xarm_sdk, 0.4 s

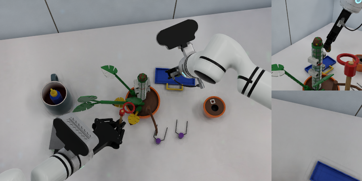R 490 -140 129, 37 6 -93, 28 -96 6, 18. L 340 35 165, 53 -63 -57, -76 -65 1, 5. Camera 102 23 1030, 35 -4 -94, -11 -99 0
right.set_servo_cartesian([489.7, -140.5, 128.8, 176.5, -21.9, 17.6])
right.set_gripper_position(247)
left.set_servo_cartesian([340.2, 35.1, 165.4, 178.8, -55.3, -48.8])
left.set_gripper_position(73)

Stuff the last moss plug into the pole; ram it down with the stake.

right.set_servo_cartesian([469.6, -86.1, 213.5, 177.0, -21.4, 29.9])
right.set_gripper_position(0)
left.set_gripper_position(0)
